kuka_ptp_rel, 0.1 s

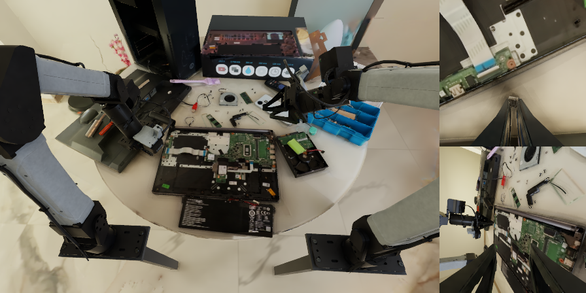R joints 10 94 59 -23 -49 26, 343 -120 135, 22 80 -55, 9 -58 -81, 43. L joints -2 104 60 -54 17 115, 270 253 16, -13 -28 -95, -90 43 0, 11. Camera -77 -2 556, 57 5 -82, 5 -100 -3

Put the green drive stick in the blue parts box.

R: GRIP(43.7)
L: PTP_REL {A1 -0.05, A2 0.04, A3 0.02, A4 0.01, A5 0.02, A6 -0.07}
L: GRIP(0.0)
